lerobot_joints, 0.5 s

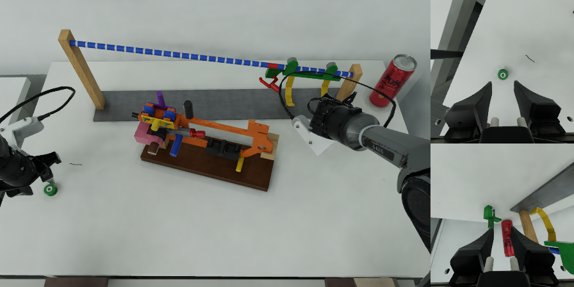R joints 17 108 -63 -60 47 -63, 415 -314 88, 47 -53 -70, 81 57 12, 30. L joints 18 90 -48 -2 46 -13, 264 390 65, 11 6 -99, 52 -85 1, 41. Camera -4 -7 705, 50 2 -87, 1 -100 -1
{"right_j1.pos": 17.1, "right_j2.pos": 108.4, "right_j3.pos": -62.5, "right_j4.pos": -59.8, "right_j5.pos": 46.7, "right_j6.pos": -63.3, "right_grip.pos": 34, "left_j1.pos": 18.2, "left_j2.pos": 89.9, "left_j3.pos": -47.9, "left_j4.pos": -1.7, "left_j5.pos": 45.6, "left_j6.pos": -12.7, "left_grip.pos": 46}

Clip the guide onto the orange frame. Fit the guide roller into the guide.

{"right_j1.pos": 17.0, "right_j2.pos": 108.5, "right_j3.pos": -60.7, "right_j4.pos": -61.9, "right_j5.pos": 51.1, "right_j6.pos": -61.7, "right_grip.pos": 35, "left_j1.pos": 18.3, "left_j2.pos": 89.9, "left_j3.pos": -47.9, "left_j4.pos": -1.7, "left_j5.pos": 45.6, "left_j6.pos": -12.7, "left_grip.pos": 47}
